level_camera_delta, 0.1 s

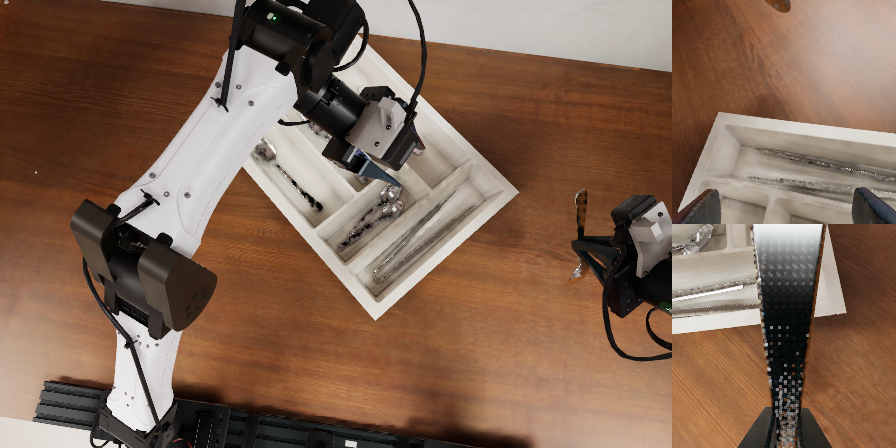R 335 563 126, -41 70 59, 82 1 57, 9. L 89 511 223, 76 56 -34, -54 26 -80, 54. Camera 747, 0 96 27, 100 0 0

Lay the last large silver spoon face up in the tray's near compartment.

R456478511519485508491 L506481491491502487499
